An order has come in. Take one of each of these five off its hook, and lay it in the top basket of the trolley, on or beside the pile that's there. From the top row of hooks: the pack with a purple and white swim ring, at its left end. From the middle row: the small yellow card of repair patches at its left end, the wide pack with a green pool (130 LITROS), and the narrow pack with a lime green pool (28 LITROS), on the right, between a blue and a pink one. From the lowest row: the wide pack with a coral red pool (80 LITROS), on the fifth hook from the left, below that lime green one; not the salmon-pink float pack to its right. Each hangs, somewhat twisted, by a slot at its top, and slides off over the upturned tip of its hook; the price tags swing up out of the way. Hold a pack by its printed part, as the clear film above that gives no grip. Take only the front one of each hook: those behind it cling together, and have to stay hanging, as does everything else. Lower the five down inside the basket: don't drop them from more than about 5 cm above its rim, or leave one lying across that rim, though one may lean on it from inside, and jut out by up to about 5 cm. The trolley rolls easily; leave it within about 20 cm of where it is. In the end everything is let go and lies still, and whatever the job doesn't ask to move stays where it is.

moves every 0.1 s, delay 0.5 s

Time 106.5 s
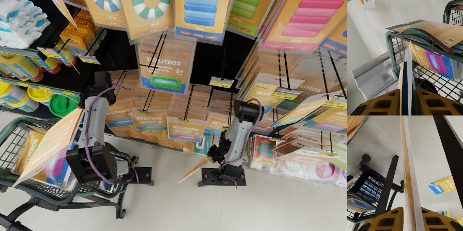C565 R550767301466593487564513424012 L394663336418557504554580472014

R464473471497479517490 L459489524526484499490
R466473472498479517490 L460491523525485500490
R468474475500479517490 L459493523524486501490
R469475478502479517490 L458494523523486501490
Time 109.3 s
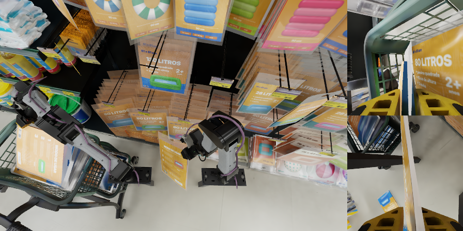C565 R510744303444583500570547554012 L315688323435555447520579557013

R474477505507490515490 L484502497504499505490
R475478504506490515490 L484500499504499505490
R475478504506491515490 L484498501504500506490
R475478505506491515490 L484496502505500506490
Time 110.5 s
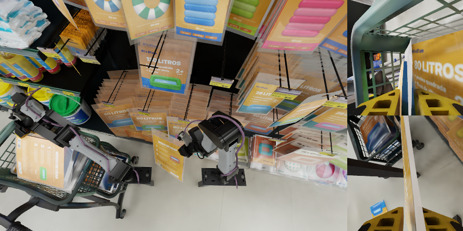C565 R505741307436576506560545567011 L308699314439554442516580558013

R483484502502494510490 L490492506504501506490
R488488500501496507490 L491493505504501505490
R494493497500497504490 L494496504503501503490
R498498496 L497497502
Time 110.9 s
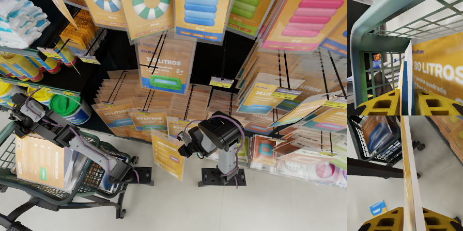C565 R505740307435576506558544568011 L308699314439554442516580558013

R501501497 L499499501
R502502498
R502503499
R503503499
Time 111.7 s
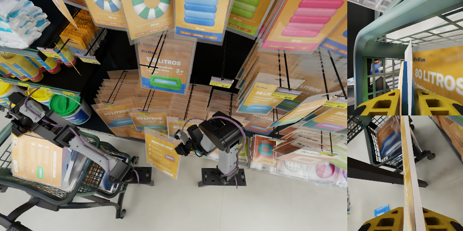C565 R499735308427568503549548573011 L305697315436552444512579560013

R502503499
R502503499
R502502499
R502502499
R502502499
R502502499
R502502499
R494496506505498503490 L501498500500500500528
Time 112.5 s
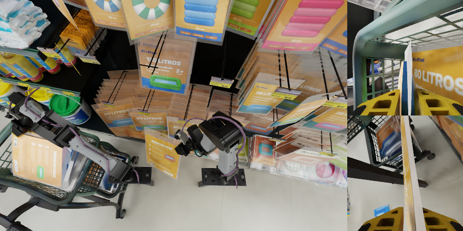C565 R499735308427568503548548573011 L305698315436553444512579561013

R487490513512495508490 L501498500500500500528
R478482520518492512490 L500498500500500501521
R470473527523490516490 L499498501502499502500
R464465531526489519490 L503495505503499503500
R460461533528488521490 L507492509503499503500
R460459531529487522490 L515486515503499502500
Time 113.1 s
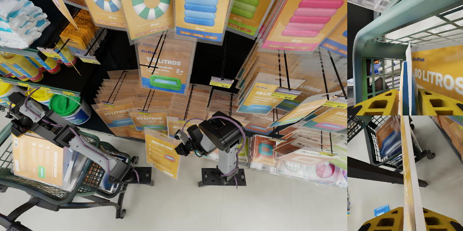C565 R499736308427568503548548573011 L305698315436553444514579559029

R461459529529487522490 L521481519502499502500
R461457527529487521490 L527475524505500500500
R461455527530487522490 L530471525508500499500
R461453527531487522490 L534471520513499495500
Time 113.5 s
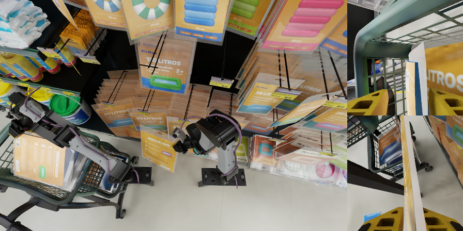C565 R494733313421561508539540583011 L305698315437553444515580558040

R462452527531488522490 L537478517516499491500
R464452526532489522490 L543494516517500485505
R465451524532489522490 L548507518517500481505
R474459518526492518490 L551517520517500478505
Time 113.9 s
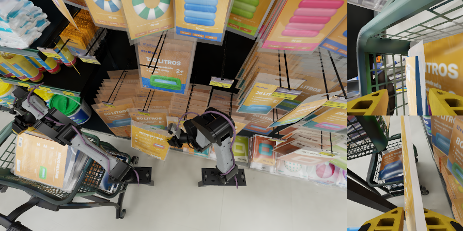C565 R486727321412546510525528593011 L311693320437553444516580558040

R483465511520495514490 L553522522517499478500
R490472506515497510490 L553524521516498477500
R492477505512498508490 L555525520515497477500
R493480506511500507490 L556527519515497477505
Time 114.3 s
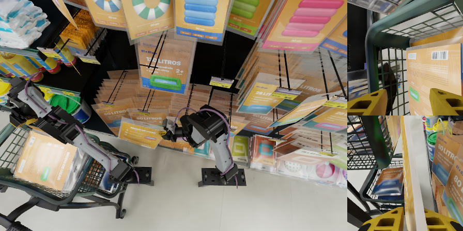C565 R477721327406532509514513598011 L319682324437559449516574565042

R493480508510501507490 L557527519514496476505
R494481508510501506490 L557526520514496476505
R495484508508501505490 L556524521514495477500
R497488506506501504490 L557524520513495476500
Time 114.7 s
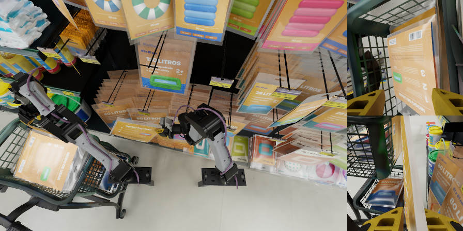C565 R473716330402521505506501600011 L333682329448575459528560575046

R499492504504501502490 L558522520513495476500
R500496503 L558521520512494475500
R500499502 L559521520512494475500
R500499502 L559520520511494475506
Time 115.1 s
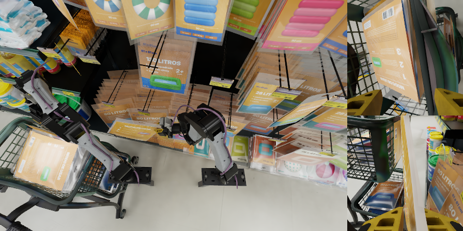C565 R471714330402518505504497600011 L346685333461586467535547581052

R500499502 L561519520511494474506
L560517520510494474506
L560515520510494474500
L561514520509493473500
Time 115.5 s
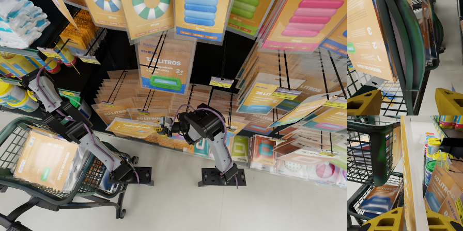C565 R471712331401515506504492600011 L359688338476594476540532586052

L562513520509493472500
L548510515506494478500
L546509514505494478500
L543507513505494479500
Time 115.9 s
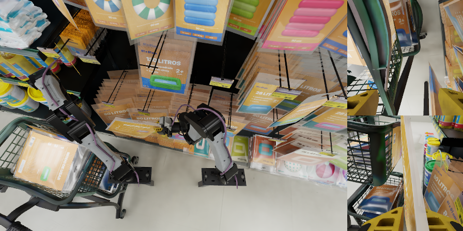C565 R471712331401515506505492600011 L372691343493598484542517589060

L544507512504494479500
L538506509503495482500
L534505509502495483506
L532505507502495484506
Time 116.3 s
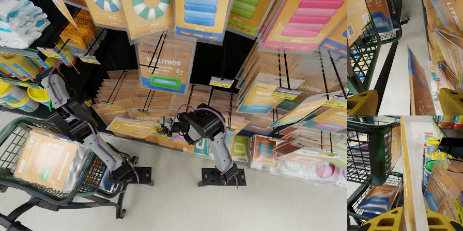C565 R471712331401515507505492600011 L384693348509599491541504591060

L531505507502496484500
L530505506501496485500
L528504508501496485500
L527504507501496486500
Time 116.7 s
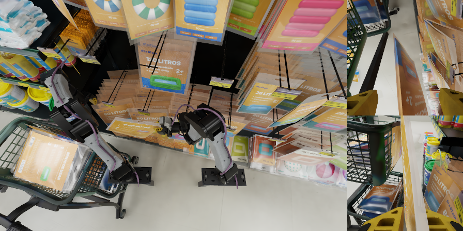C565 R471712331401515507505492600011 L391694351519598495540497592061

L527504506501496486500
L527505505500496486500
L524504505500496487500
L521503504500496488500
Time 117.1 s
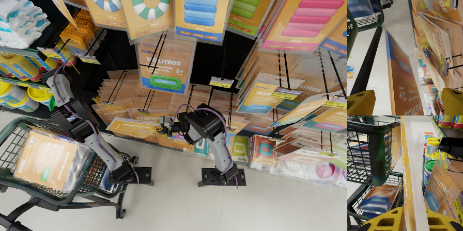C565 R471712331401515507505492600012 L395694352524597497538493592066

L519503503500497489500
L518503503499497490500
L517504502499497490500
L517504502499497490500
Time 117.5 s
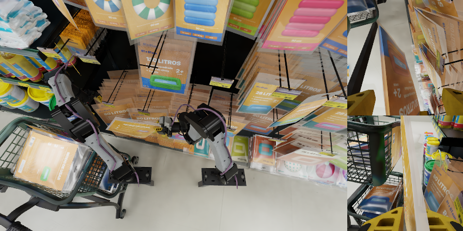C565 R471712331401515507505492600012 L398694353528596499538490592066

L516504501499497491500
L513503501499498492500
L508503500499499495500
L504503500499499497500
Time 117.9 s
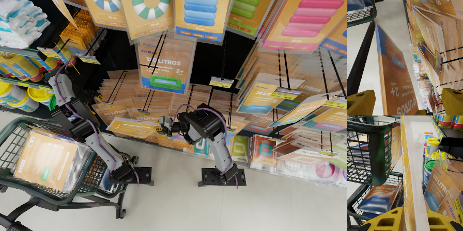C565 R471712331401515507505492600012 L399694354530595500537489592066

L501503500
L500504500
L499504499
L499504500
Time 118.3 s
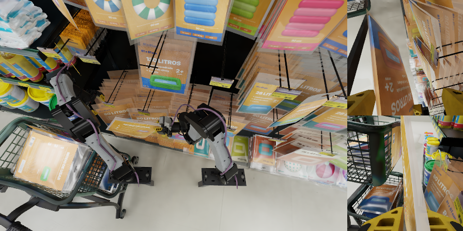C565 R471712331401515507505492600012 L402694354535593501534486593066

L499504500
L499503500
L499502500
hold
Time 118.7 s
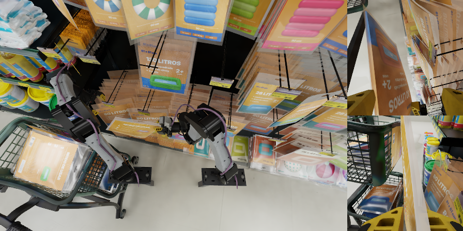C565 R471712331401515507505492600012 L403694354537593501533486593066

hold
hold
L501502492499498498500
L503505485497495495500
L506508474496490490500
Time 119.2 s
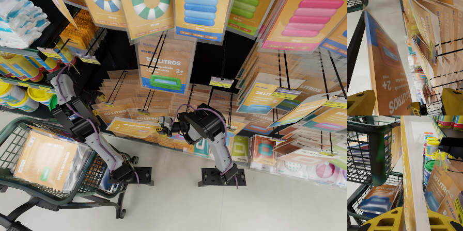C565 R471712331401515507505492600012 L403695354538593500533486593066

L507507469497487488500
L507504466498484487500
L507499467499483488500
L511501477501484490500
L515506484502485491500
L518512495503490495500
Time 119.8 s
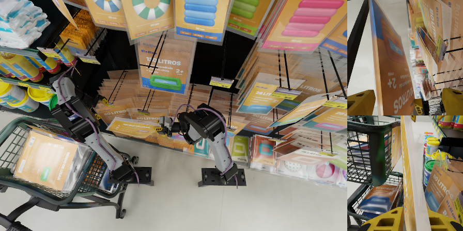C565 R471712331401515507505492600012 L406700348545589494529492595066

L517515503505493499500
L510509509506496502500
L509507511507497503500
L507506511507497503500
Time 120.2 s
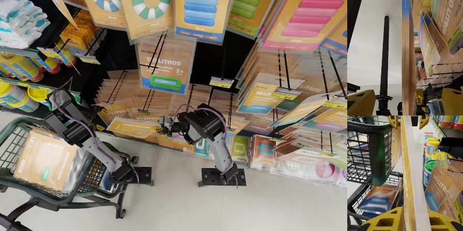C565 R471712331401515507505492600013 L410704335559581496512497599066

L508505508506497502500
L507504507505498502500
L505502508506498503500
L505501508505498503500
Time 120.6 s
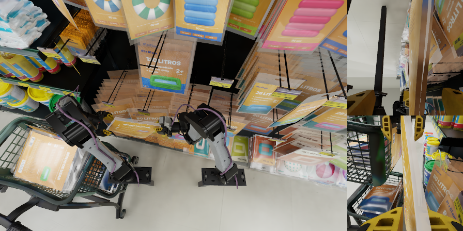C565 R471712331401515507505492600013 L416711333563577497506499600066

L504500507505498502500
L503498507505498502500
L503498507505498502488
L504498506505498501488
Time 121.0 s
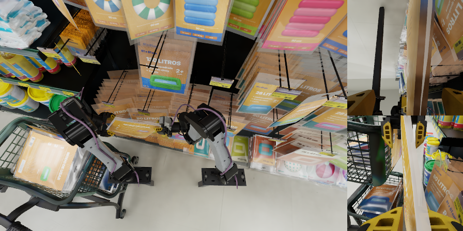C565 R471712331401515507505492600013 L419715333563578498505498600066

L503496506505498501460
L501494506505498501460
L500492506504499501462
L500492504504499502482
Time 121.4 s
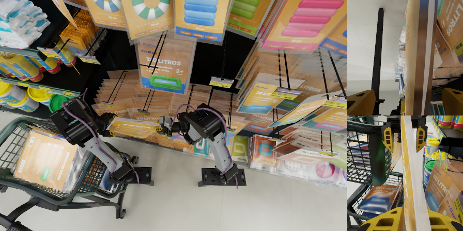C565 R471712331401515507505492600013 L421717333562578499505497600063

L499492503503499502488
L500492503503499501489
R501502502 L500494502502500501489
R501503501 L500497502
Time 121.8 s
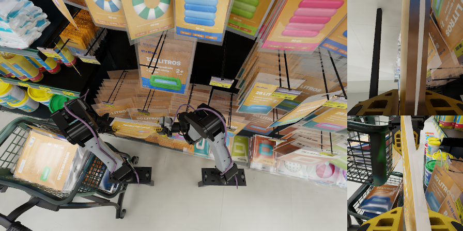C565 R471712331401515506504492600013 L422719334562578500504496600016

R501504501
R501504500
R501504500
R501504500
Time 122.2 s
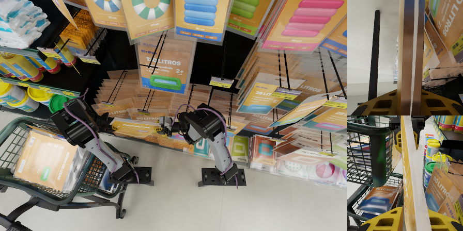C565 R470711331401514506504491599013 L421717335561579502504494600013

R501504500
R501504500
R501504500
R501504500
R501504500
R501504500
R501504500
R501504500
R501504500
R501504500
R501504499
R501504499
R501504500
R501504499
R501503499
R501503499
R501503499
R501503499
R501503499
R501503499
R501503499498501499540
R501503499498501499540
R500503498499500500537
R499499497501498501508 L502499498
R499498497 L502499497
R499498497502498501500 L502499497
R499498497502498501500 L502499497
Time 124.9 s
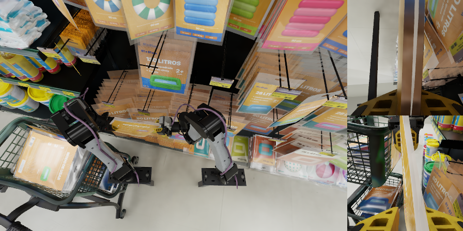C565 R471711332401515507506492599035 L421717335560580503504493600013

R499498497 L502499497
R505498497 L496486501501501504490
R512497497 L490473504502502509490
R512498498 L489472504502503509490
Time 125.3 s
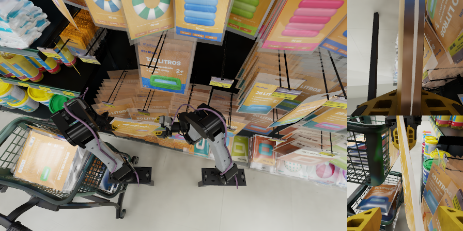C565 R471712332402516508507493600057 L421717336560580503504493600013

R517495500 L485467504503503512490
R520492502 L484468499501504513490
R524490501 L482466496500504515490
R526491500502501501500 L479461496501505517490
R526491499 L477460496502505519490
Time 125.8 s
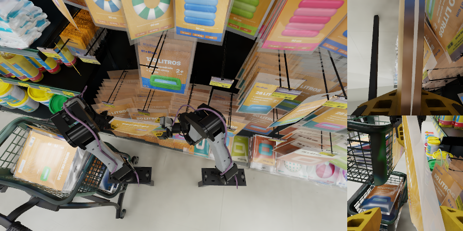C565 R472712330401516506505494600057 L420713337557582505506490599013

R526492498501501499500 L476462495502505519490
R523492497499505497500 L475463494502506520490
R521493495496509494500 L473463494502506520490
R519496495493511491500 L471464495503505521490
